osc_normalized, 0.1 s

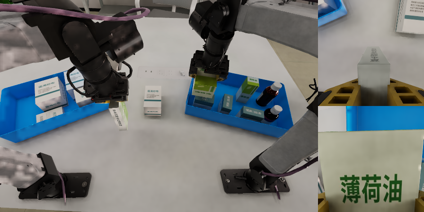R 311 -178 160, 20 -8 -98, -25 -97 2, 64. L 190 113 195, 24 -1 -97, 7 -100 3, 21. Camera -82 -1 540, 58 -2 -82, -2 -100 1

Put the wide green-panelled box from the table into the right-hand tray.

[0.026, -0.029, 0.001, 0.000, 0.002, -0.011, 0.52, -0.017, -0.054, -0.020, 0.001, 0.002, -0.010, 1.00]
